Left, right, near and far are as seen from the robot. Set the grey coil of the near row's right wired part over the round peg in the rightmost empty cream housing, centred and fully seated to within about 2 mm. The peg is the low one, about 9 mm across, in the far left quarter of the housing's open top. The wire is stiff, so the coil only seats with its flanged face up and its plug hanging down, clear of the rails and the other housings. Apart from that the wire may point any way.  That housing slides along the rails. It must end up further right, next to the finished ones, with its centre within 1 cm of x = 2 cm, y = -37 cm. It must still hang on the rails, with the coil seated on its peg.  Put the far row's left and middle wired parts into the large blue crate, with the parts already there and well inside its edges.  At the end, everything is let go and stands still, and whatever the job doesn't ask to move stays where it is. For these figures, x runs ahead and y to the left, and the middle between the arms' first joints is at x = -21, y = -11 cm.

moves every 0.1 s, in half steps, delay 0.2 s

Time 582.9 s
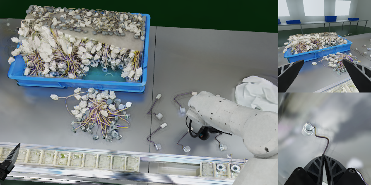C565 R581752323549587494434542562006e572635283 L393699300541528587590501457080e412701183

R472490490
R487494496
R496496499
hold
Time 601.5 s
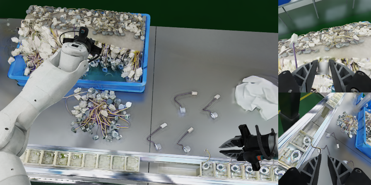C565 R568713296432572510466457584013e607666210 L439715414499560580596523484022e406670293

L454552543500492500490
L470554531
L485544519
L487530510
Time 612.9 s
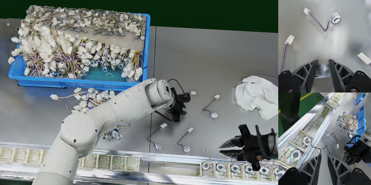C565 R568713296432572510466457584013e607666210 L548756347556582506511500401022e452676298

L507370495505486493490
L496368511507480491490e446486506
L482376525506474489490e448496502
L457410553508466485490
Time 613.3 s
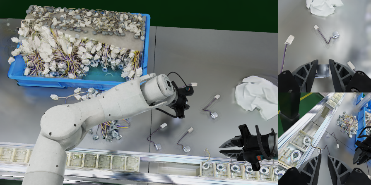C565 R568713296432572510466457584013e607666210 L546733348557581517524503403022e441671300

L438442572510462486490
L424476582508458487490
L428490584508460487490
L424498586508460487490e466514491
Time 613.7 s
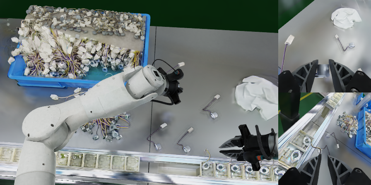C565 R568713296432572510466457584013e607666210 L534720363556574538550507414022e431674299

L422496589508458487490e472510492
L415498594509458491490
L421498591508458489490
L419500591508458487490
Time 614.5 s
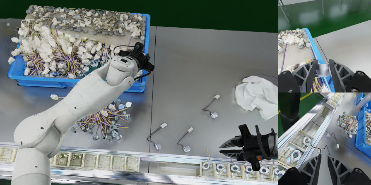C565 R568713296432572510466457584013e607666210 L499721401531559575591504459022e426681296

L439534576505474493490e551508504
L464542554501486496490
L481552533497494496490
L491536520
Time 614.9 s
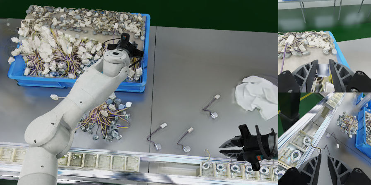C565 R568713296432572510466457584013e607666210 L487727416520555581597501476022e434682297

L494518515
L501502508
L505496503
L506494501
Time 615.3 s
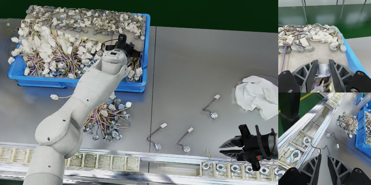C565 R568713296432572510466457584013e607666210 L485733419519555581597501477022e439682297

L506494501
L506494501
L506494501
L506494501
L504496501
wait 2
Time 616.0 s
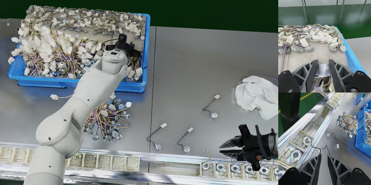C565 R568713296432572510466457584013e607666210 L486733419519555581597500476022e440681297

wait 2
L500504500
L500506500
L502508498
L502510498
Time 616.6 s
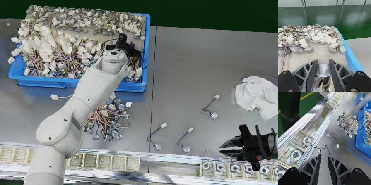C565 R568713296432572510466457584013e607666210 L486733419520555581597500477022e440681297

L502512498
L500514498500502500490
L499514496
L497514496
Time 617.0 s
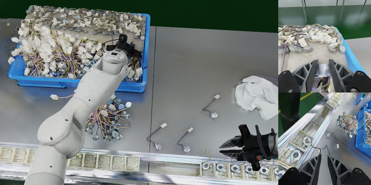C565 R568713296432572510466457584013e607666210 L486734419520554581597500476022e441682297

L496512499
L498514498
L502514498
L501514496
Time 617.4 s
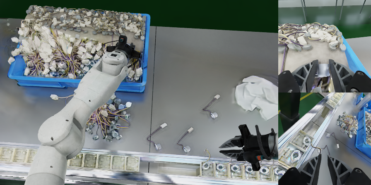C565 R568713296432572510466457584013e607666210 L486735419520554582597500476022e441682297

L500500500500500500490
hold
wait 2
L500502500500500500514
L500502500500500500512
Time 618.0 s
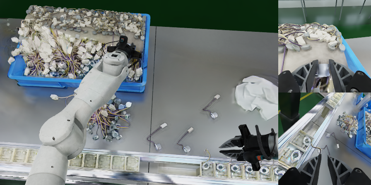C565 R568713296432572510466457584013e607666210 L487735419521554582597500476022e442682297

L500502500500500500508
hold
hold
hold
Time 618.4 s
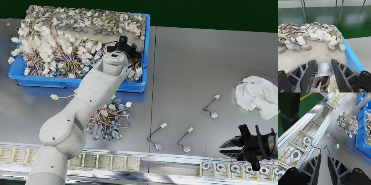C565 R568713296432572510466457584013e607666210 L487735419521554582597500476032e440682297

L499490494
L498478488
L486454476
L482434464500496500500
L460424447498488500500
L445426433498482498500
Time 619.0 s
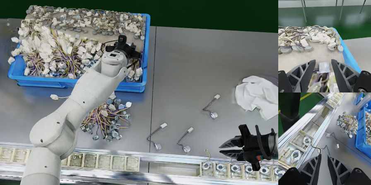C565 R568713296432572510466457584013e607666210 L484727415518554582597500478032e431684295

L434434435498480498500
L440444436498480498500e457534468
L450454449498482500500e474530474
L461466459498486498500
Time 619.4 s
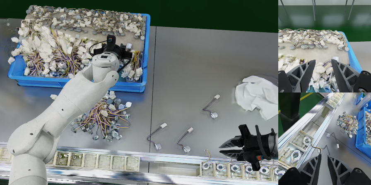C565 R568713296432572510466457584013e607666210 L471713401506556582600501492032e418687291

L472476474500492500500
L479484485500494500500
L489494492
L494496499
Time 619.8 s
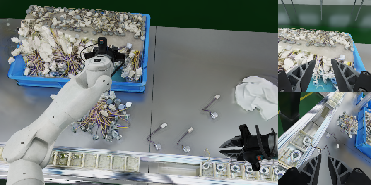C565 R568713296432572510466457584013e607666210 L466709395500558582600500500032e414690288

L494500499
L494500499
L496500501
L496500501
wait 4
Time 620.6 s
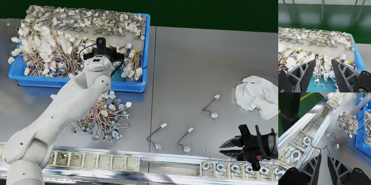C565 R568713296432572510466457584013e607666210 L465708395500558582600500500032e414690288

hold
hold
hold
hold
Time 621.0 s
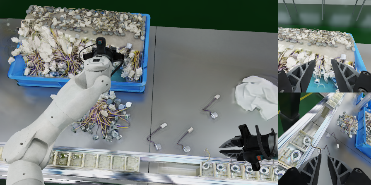C565 R568713296432572510466457584013e607666210 L465708395500558582600500500032e414690288

hold
hold
hold
hold
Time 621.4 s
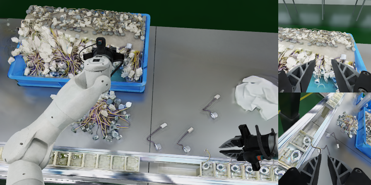C565 R568713296432572510466457584013e607666210 L465708395500558582600500500032e414690288

hold
hold
hold
hold
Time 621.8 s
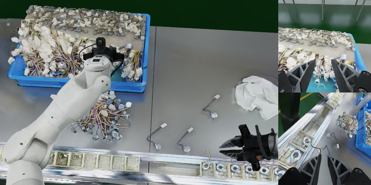C565 R568713296432572510466457584013e607666210 L465708395500558582600500500032e414690288

done
